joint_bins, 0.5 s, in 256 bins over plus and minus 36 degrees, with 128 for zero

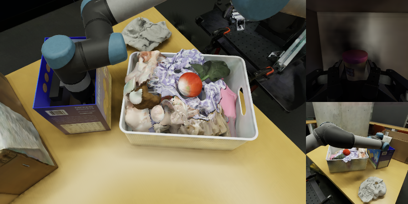R joints -205 -23 39 -106 -88 11, 847 -238 42, 1 3 -100, -59 -81 -3, 47. Camera 893 143 686, -30 -34 -89, -74 67 -1

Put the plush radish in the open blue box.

128 121 125 134 127 127 180
